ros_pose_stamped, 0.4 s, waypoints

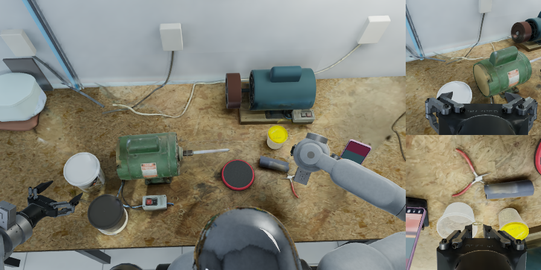R 462 -307 116, 43 -18 -88, 41 91 1, 21. L 303 456 280, 74 -30 -60, -39 -92 -1, 102. Camera -41 46 1210, 48 0 -88, -3 -100 -2
right_pose: {position: {x: 0.4621, y: -0.3066, z: 0.1157}, orientation: {x: 0.202, y: 0.949, z: -0.047, w: 0.237}}
right_gripper: {position: 0.0205}
left_pose: {position: {x: 0.3030, y: 0.4564, z: 0.2803}, orientation: {x: 0.876, y: -0.181, z: 0.440, w: 0.083}}
left_gripper: {position: 0.1018}

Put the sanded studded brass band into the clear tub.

right_pose: {position: {x: 0.4625, y: -0.3457, z: 0.1106}, orientation: {x: 0.239, y: 0.945, z: -0.050, w: 0.218}}
right_gripper: {position: 0.0180}
